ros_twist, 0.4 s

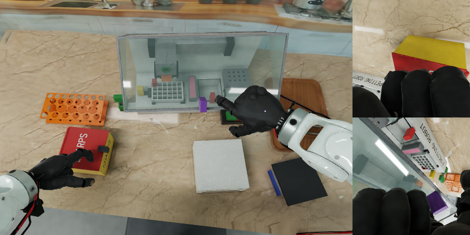R 439 -113 227, 14 38 -92, -78 -53 -34, 62, tips -47 -100 188, -28 -184 208, -24 -119 108, -11 -113 98, 0 -120 88. L 261 261 127, -14 -68 -72, 83 31 -46, 62, tips -65 115 201, -51 186 198, -32 128 106, -16 126 95, -5 130 83. Camera 164 13 777, 41 3 -91, 9 -100 1

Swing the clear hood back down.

right_twist: {linear: {x: 0.023, y: 0.002, z: -0.113}, angular: {x: 0.00, y: 0.00, z: 0.00}}
right_gripper: {position: 0.064}
right_thumb: {thumb_x: 0.000, thumb_y: 0.000, thumb_z: 0.000}
right_index: {index_x: 0.000, index_y: 0.000, index_z: 0.000}
right_middle: {middle_x: 0.000, middle_y: 0.000, middle_z: 0.000}
right_ring: {ring_x: 0.000, ring_y: 0.000, ring_z: 0.000}
right_little: {little_x: 0.000, little_y: 0.000, little_z: 0.000}
left_twist: {linear: {x: 0.000, y: 0.000, z: 0.000}, angular: {x: 0.00, y: 0.00, z: 0.00}}
left_gripper: {position: 0.064}
left_thumb: {thumb_x: 0.000, thumb_y: 0.000, thumb_z: 0.000}
left_index: {index_x: 0.000, index_y: 0.000, index_z: 0.000}
left_middle: {middle_x: 0.000, middle_y: 0.000, middle_z: 0.000}
left_ring: {ring_x: 0.000, ring_y: 0.000, ring_z: 0.000}
left_little: {little_x: 0.000, little_y: 0.000, little_z: 0.000}
